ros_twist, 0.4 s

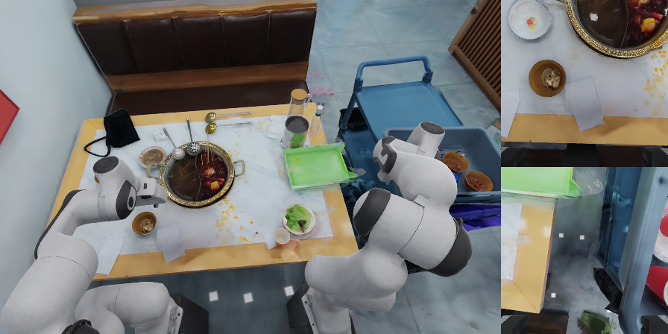R 367 -658 323, -8 -4 -100, 16 -99 2, 76. L 327 329 356, 0 -2 -100, 2 -100 2, 78. Camera -124 -48 1258, 54 -3 -84, -8 -100 -2

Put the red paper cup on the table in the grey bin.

right_twist: {linear: {x: -0.049, y: 0.286, z: -0.060}, angular: {x: -0.06, y: 0.10, z: -0.04}}
right_gripper: {position: 0.078}
left_twist: {linear: {x: 0.000, y: 0.000, z: 0.000}, angular: {x: 0.00, y: 0.00, z: 0.00}}
left_gripper: {position: 0.078}
